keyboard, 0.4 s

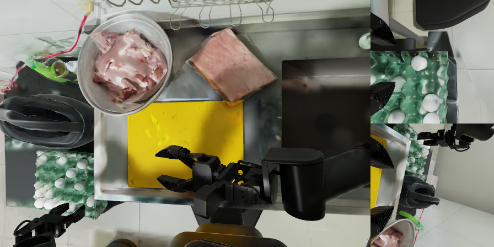R -167 620 -115, -93 35 7, -2 -24 97, 60. L -578 864 -331, 0 99 12, -100 -1 5, 61. Camera 1081, -16 99 0, 99 16 0

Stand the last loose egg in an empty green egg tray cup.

R> z2 L> a1 r23
